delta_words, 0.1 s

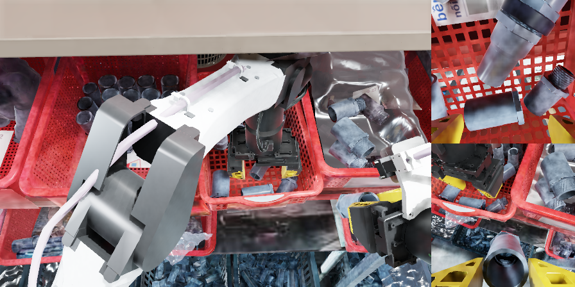R 206 429 204, -26 68 68, 94 1 35, 33. L 87 554 329, 10 99 -7, 99 -10 -3, 65. Camera 616, 0 82 58, 100 0 0

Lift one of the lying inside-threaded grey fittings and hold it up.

R right 0 close 11 L left 5 down 12 away 1 ccw 2 tipleft 2 open 1
